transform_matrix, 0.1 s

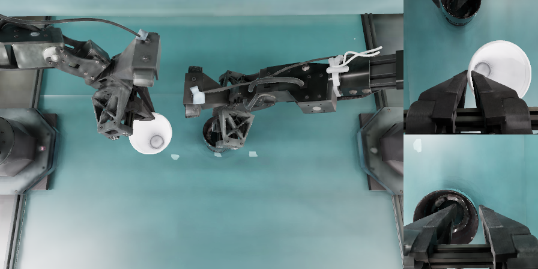R 60 -16 68, 3 39 -92, 100 -6 0, 25. L 41 107 166, -17 -50 -85, -98 0 20, 2. Camera -139 4 690, 26 1 -97, 0 -100 -1
right matrix: 0.051 0.998 0.025 0.060 0.918 -0.056 0.392 -0.016 0.392 0.003 -0.920 0.068; gripper: 0.025
left matrix: 0.097 -0.980 -0.175 0.041 -0.867 0.003 -0.499 0.107 0.489 0.200 -0.849 0.166; gripper: 0.002

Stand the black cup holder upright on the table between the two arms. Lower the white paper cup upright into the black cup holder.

right matrix: 0.053 0.998 0.032 0.059 0.911 -0.061 0.408 -0.039 0.409 0.007 -0.912 0.105; gripper: 0.026
left gripper: 0.000
